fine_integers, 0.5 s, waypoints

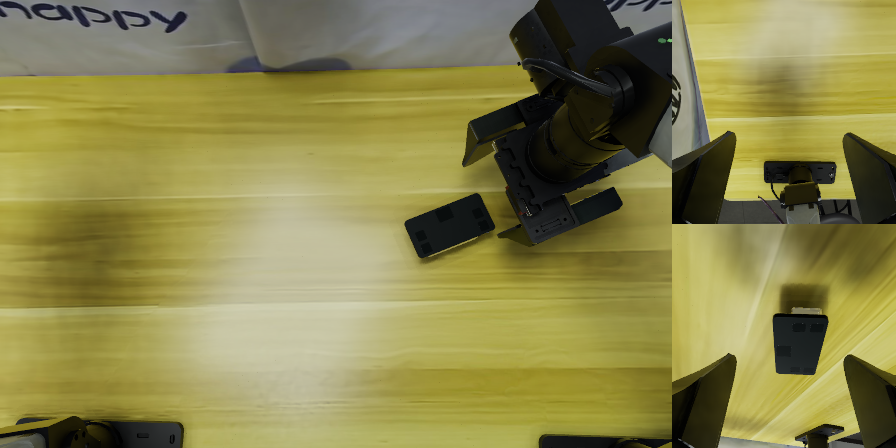R 302 -146 86, 4 0 -100, -92 -40 -4, 87. L 275 349 306, 48 0 -88, 0 -100 0, 87. Camera 138 16 605, 23 3 -97, 3 -100 -2
30196,-14551,8622,-26086,17089,-537,8700,27498,34922,30640,-30426,-65,-7738,8700

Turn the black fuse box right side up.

29389,-14342,8066,-26320,17317,9,8700,27496,34921,30641,-30427,-64,-7738,8700
